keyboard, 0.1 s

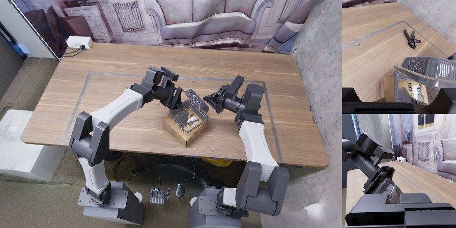R 150 675 477, -80 15 58, 59 2 81, 0. L 36 754 503, 76 57 31, 55 -32 -77, 51. Camera 904, 1 86 51, 100 -1 0

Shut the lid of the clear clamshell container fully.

L> a10 r3 s3
